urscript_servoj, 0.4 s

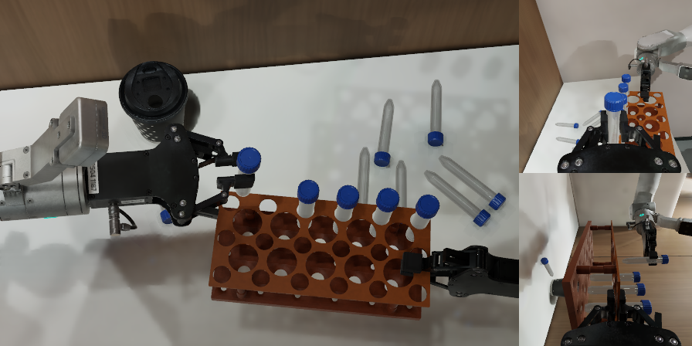R joints 35 65 -48 -90 -34 -57 -14, 437 -141 222, 24 97 0, -1 0 100, 4. L joints -98 42 112 -72 -94 -16 -60, 512 25 320, 3 -100 -9, -99 -2 -11, 13. Camera 208 35 970, 42 -4 -91, -10 -100 0
servoj([0.6142, 1.1288, -0.8316, -1.5749, -0.5904, -0.9953, -0.2501]) # right
rq_move(241) # right
servoj([-1.7127, 0.7246, 1.9466, -1.2584, -1.6443, -0.2801, -1.0534]) # left
rq_move(206) # left

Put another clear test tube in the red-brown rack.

rq_move(255) # right
servoj([-1.6726, 0.7200, 1.9380, -1.2902, -1.6910, -0.2814, -1.0034]) # left
rq_move(255) # left
